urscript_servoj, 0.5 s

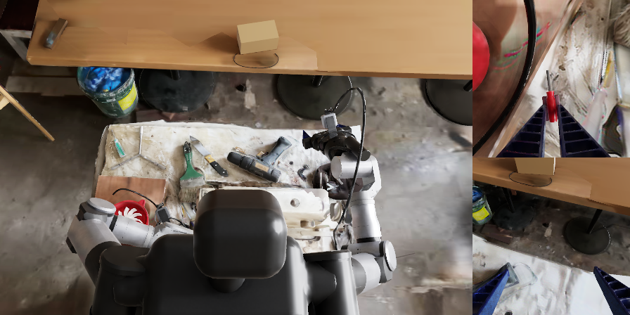R joints -17 -36 1 -89 -47 46 -106, 530 -319 169, 77 22 -61, 29 -96 3, 103. L joints -44 41 -101 -115 10 91 -44, 192 209 16, 37 29 -88, 45 -89 -10, 16. Camera -27 -11 1427, 33 -1 -94, 0 -100 1
servoj([-0.3011, -0.6318, 0.0168, -1.5454, -0.8208, 0.7962, -1.8572]) # right
rq_move(0) # right
servoj([-0.7606, 0.7184, -1.7698, -2.0114, 0.1803, 1.5818, -0.7692]) # left
rq_move(216) # left

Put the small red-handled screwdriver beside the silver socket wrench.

servoj([-0.8430, 0.7728, -1.6784, -2.1850, 0.2933, 1.6669, -0.6643]) # left
rq_move(255) # left
